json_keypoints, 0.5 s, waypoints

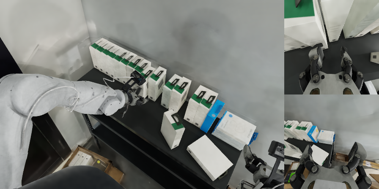R 557 -238 248, 95 14 -29, 15 -99 -1, 120. L 637 280 70, 80 -18 -58, -22 -98 0, 52. Camera 163 -51 812, 51 36 -78, 58 -82 0
{"right": {"points": [444.0, -254.9, 283.6, 547.2, -168.4, 249.1, 567.8, -307.1, 247.8]}, "left": {"points": [541.2, 300.9, 138.9, 629.0, 244.5, 69.7, 644.7, 314.7, 69.8]}}

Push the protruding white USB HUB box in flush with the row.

{"left": {"points": [572.5, 299.1, 138.5, 660.3, 242.4, 69.4, 676.2, 312.8, 69.5]}}
